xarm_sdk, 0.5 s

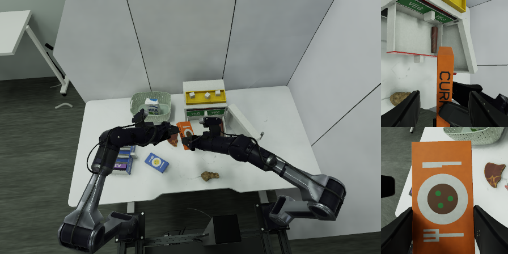R 255 24 294, 44 69 -57, 34 -72 -61, 56. L 266 91 340, 34 -72 -61, -1 -65 76, 48. Camera -99 32 1038, 48 -1 -88, -7 -100 -2
right.set_servo_cartesian([254.8, 24.5, 293.6, -133.3, -33.4, -5.2])
right.set_gripper_position(475)
left.set_servo_cartesian([266.4, 91.0, 340.4, 128.5, -13.6, 15.1])
left.set_gripper_position(408)

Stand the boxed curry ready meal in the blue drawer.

right.set_servo_cartesian([255.0, 24.6, 293.9, -133.1, -33.4, -5.3])
right.set_gripper_position(125)
left.set_servo_cartesian([275.9, 70.6, 324.7, 128.7, -13.4, 14.7])
left.set_gripper_position(335)
